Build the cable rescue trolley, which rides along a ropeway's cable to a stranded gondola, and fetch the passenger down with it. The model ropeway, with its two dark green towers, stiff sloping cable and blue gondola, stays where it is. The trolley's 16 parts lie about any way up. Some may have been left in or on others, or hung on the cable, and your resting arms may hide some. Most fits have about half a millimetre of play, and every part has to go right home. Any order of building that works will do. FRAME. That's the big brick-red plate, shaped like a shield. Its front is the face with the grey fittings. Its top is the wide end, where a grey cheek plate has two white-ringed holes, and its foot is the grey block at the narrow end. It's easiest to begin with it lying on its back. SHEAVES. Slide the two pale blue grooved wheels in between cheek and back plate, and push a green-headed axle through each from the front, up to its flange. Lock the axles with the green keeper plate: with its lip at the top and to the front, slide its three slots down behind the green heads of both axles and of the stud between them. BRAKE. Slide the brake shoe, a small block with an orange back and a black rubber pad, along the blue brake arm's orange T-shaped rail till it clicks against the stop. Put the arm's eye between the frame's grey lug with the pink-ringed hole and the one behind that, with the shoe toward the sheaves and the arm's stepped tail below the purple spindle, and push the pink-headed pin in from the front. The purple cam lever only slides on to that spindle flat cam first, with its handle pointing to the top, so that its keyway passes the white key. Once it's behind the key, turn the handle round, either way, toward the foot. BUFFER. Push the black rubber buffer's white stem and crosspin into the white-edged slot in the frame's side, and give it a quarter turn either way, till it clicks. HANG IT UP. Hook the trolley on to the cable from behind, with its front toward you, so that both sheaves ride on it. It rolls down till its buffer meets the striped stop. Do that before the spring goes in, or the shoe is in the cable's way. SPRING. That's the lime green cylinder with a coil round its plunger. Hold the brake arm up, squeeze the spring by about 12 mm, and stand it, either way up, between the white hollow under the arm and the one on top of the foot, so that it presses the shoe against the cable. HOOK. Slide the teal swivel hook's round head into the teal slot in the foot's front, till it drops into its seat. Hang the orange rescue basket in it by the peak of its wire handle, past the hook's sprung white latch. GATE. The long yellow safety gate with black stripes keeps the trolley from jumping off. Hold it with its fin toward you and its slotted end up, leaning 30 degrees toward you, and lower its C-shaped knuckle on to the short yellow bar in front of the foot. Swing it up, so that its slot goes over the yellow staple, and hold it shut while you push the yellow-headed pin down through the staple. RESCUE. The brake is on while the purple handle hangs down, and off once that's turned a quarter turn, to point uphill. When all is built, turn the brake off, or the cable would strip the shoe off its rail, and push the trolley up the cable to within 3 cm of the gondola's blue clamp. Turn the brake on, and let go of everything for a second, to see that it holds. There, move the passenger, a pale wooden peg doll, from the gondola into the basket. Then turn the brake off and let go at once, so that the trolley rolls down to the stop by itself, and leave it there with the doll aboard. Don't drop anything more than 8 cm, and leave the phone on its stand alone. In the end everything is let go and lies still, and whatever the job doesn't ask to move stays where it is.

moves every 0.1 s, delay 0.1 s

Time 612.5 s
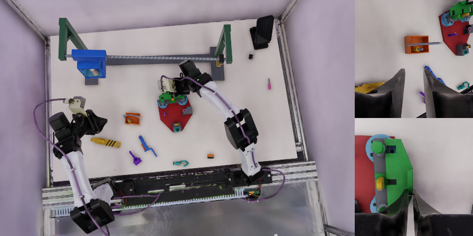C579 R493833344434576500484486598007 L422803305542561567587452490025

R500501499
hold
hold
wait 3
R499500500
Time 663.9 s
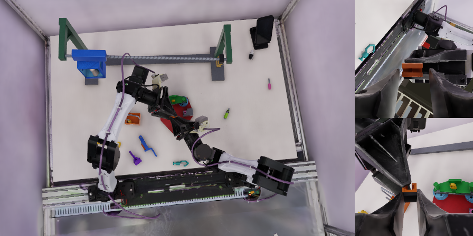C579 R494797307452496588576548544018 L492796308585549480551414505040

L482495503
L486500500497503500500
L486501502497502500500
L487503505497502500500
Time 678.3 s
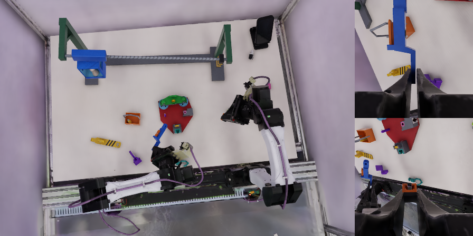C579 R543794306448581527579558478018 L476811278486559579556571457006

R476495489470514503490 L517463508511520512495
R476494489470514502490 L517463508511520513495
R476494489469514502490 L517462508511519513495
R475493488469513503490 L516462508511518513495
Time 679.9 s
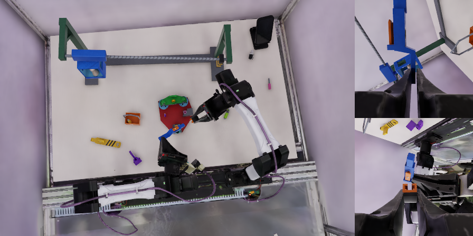C579 R513785301439576477552517417018 L485790284502535593463587468006

R491500493489503502490 L505478500507505502495
R491502494491502501490 L504480500507504502495
R491504493492501501490 L504479500507505502495
R490506492493501501490 L504478500507504502495
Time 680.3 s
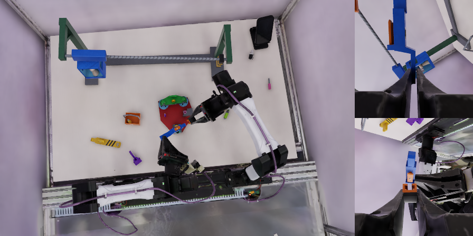C579 R510784300438575475550514415018 L486787285503532595453584473006

R491508492493501501490 L504479500507504502495
R494508493492501501490 L503480499506503499495
R497505493493501501490 L502483498505502497495
R499502494493501501490 L501485498504501495495
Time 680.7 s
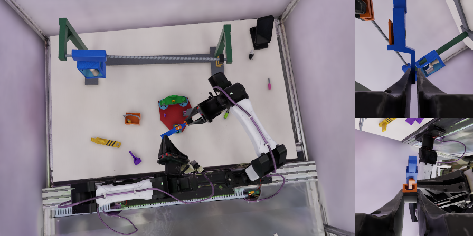C579 R508785299438575475550513415018 L487785285504530595445581478006

R500503493493501501490 L501486498503501493495
R500503493493500501490 L501487498503501492495
R500503493493500501490 L501487498503501492495
R500502494495500500490 L500489498503500493495
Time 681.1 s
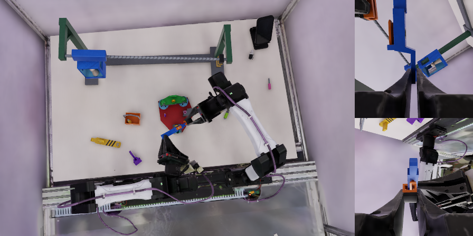C579 R507785299437574474550512414018 L487783285506528596446581479006

R500501496496500500490 L501492498502500495495
R501501497497500499490 L501498499
R501501497
R501502498
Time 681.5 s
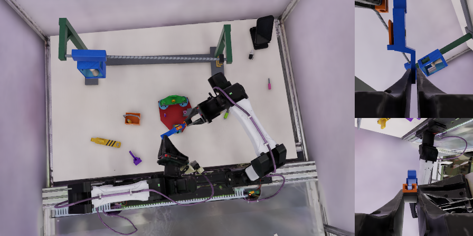C579 R507785298437572472550510414018 L487781284507526596450584481006

R501502499
hold
hold
hold
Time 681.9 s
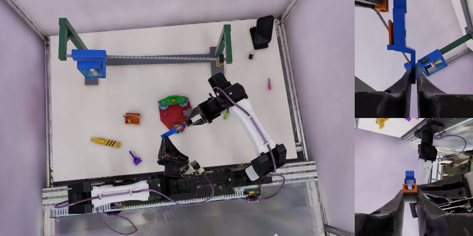C579 R507785298437572471550509414018 L487781284507526596450584481006

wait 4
R499501500
R497502499
R496502498
R495502498
R494502500
R494501501
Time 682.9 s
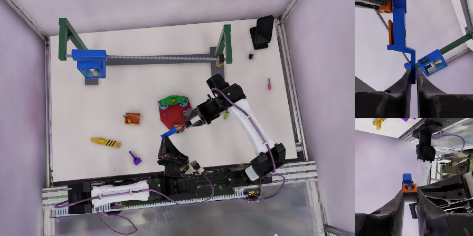C579 R507787296438573469550506414018 L487781284507526596450584481006

R496500502
R497499503503501501490
R498498503503501501490
R499498503503501501490
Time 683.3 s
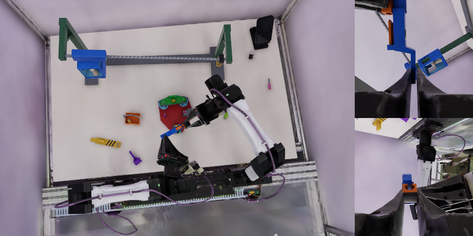C579 R506787296438572469550506414018 L487781284507526596449584481006

R499498502503500501490
R499498502
R500498501
R500498500
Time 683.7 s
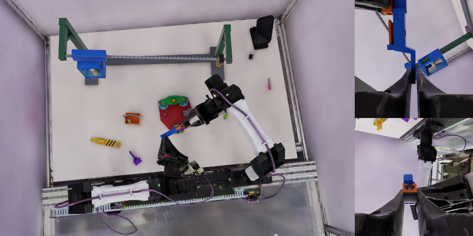C579 R505787296438572470550506413018 L487781284507526596448584481006

R500498500
R501498499
R501498499
R501498499
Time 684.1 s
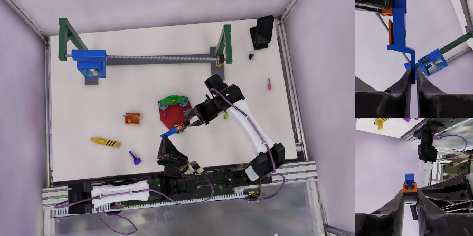C579 R505787297438572471550508414018 L487781284507526596449584481006

hold
hold
hold
hold
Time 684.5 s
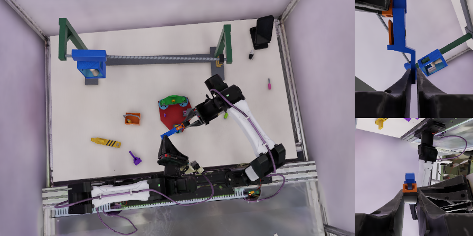C579 R505787296438573471550509414018 L487781284507526596449584481006

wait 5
R499499499
R498498498
R497497497
R496496497
R495495497
R495495498
R495495498
